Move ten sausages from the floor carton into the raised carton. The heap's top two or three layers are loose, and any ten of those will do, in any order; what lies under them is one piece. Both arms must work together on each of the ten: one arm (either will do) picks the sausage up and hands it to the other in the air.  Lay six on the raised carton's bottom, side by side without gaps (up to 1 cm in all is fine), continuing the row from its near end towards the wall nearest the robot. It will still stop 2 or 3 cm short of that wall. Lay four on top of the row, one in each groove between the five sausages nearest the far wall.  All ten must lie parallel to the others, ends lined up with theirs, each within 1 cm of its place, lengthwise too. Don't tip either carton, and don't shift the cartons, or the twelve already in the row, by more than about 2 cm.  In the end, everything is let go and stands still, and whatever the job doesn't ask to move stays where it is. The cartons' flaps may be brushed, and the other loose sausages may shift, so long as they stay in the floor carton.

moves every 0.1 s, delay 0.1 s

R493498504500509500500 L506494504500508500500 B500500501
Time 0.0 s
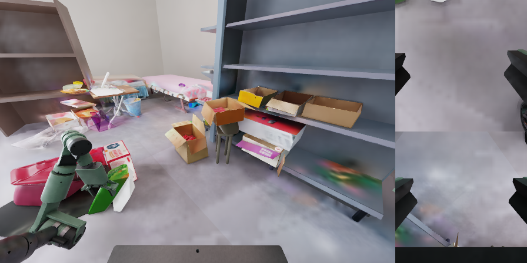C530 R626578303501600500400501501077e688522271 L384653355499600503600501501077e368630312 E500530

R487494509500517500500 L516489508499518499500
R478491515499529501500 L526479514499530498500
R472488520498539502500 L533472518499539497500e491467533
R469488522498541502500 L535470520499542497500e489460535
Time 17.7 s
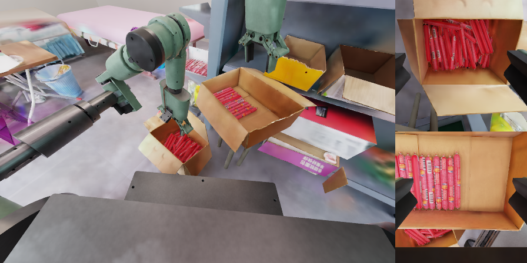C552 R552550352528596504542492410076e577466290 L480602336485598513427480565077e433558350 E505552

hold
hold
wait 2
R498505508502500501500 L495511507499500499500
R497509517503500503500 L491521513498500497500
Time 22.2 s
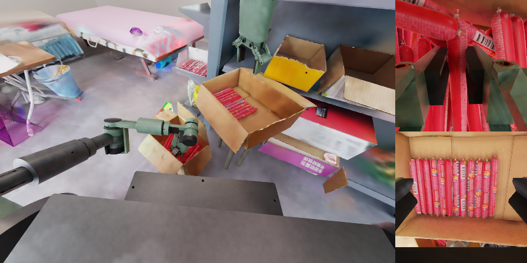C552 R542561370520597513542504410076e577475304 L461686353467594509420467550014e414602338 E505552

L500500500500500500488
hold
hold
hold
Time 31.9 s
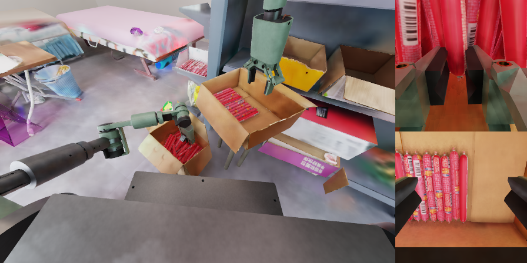C552 R551572354519598501542493409071e587470301 L482689376506599510422499563013e407606336 E505552

L500501499500500500488
L500501499499500500489
hold
hold
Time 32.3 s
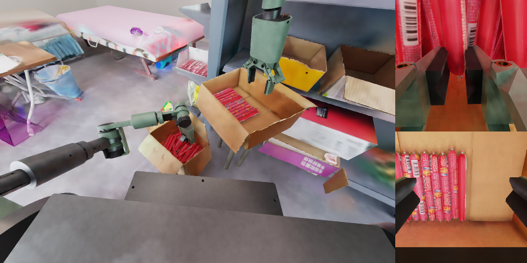C552 R551572354519598499541491409073e588473304 L483689376507599509422499563013e407606336 E505552

hold
hold
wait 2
L500495498
L500490499
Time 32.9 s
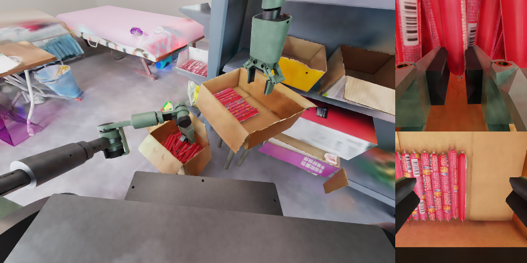C552 R550572354519598499541491409073e588473304 L483689376507599509422499563013e407606336 E505552

L500488499
L499487499
L499492500
L499498500
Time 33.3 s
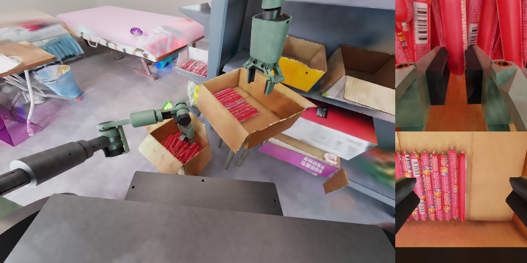C552 R550572354519598499541491409073e588473304 L483686374506599508423500563013e406605337 E505552

hold
hold
hold
R491499498502498502500 L500496500504500497490
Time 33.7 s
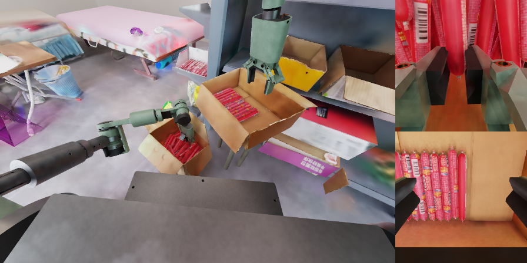C552 R550572354519598499541491409073e588472304 L482685374506599508422500563013e405605337 E505552

R483498497504497504500 L501491501507500494490
R469496496506495507495 L499491501508500494490
R459495494508493510495e508493492 L499490501508500494490
R452495492510491511490e510493491 L500489501508501493490
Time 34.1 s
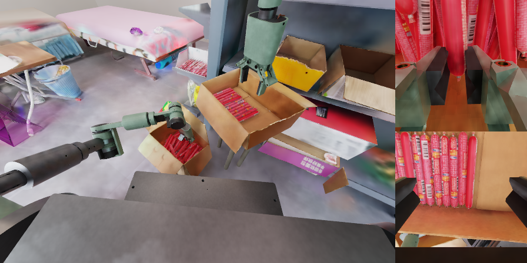C552 R541571353512599506546500411071e589470301 L483681375514597518423499563013e398608336 E505552

R449495493511490512493 L500489502509500492490
R448497492511491513493 L494481497507500494490
R449499492511491512500 L489473491505501497490
R449502491511490512495 L488458488497502497490
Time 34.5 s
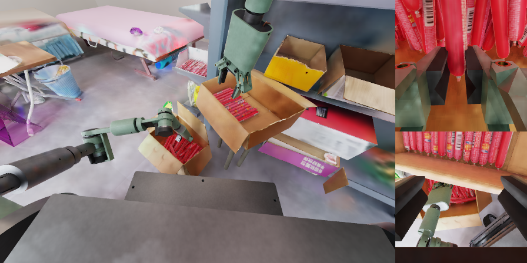C552 R519569350492597522555523420061e591467296 L482674373523593528423500564013e389610334 E505552

R448504491511491512500 L488445488491503496490
R449506492511491512500 L492436492487504494490
R449508492511490512500 L496435493483505494490
R453510492510491511500 L501433495483504494490
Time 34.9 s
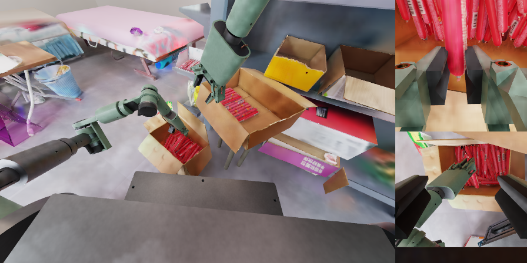C552 R497571347471589535558546433058e588464292 L478651368530595512427515567013e384601340 E505552

R457510492509492510500 L506432496483504494490
R469508494506494507500 L510433497484504494490
R480506496504496504500e481498488 L513433499485504494490
R491503498502498502500e488498490 L514433499485504494490
